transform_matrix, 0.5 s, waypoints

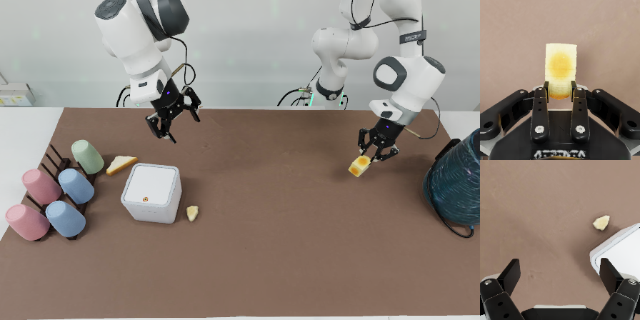R 512 -174 274, 10 32 -94, 71 -69 -16, 88. L 481 407 100, 25 -26 -93, -74 -67 0, 31. Camera 1057 -55 879, -59 4 -80, 2 100 3
right matrix: 0.699 0.709 0.099 0.512 0.651 -0.687 0.324 -0.174 0.298 -0.162 -0.941 0.274; gripper: 0.088
left matrix: 0.627 -0.739 0.248 0.481 -0.690 -0.674 -0.265 0.407 0.363 -0.005 -0.932 0.100; gripper: 0.031

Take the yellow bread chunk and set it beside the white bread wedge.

right matrix: 0.267 0.962 0.048 0.482 0.815 -0.252 0.522 -0.091 0.514 -0.100 -0.852 0.261
left matrix: 0.316 -0.942 0.113 0.464 -0.885 -0.336 -0.324 0.215 0.343 0.002 -0.939 0.176; gripper: 0.000
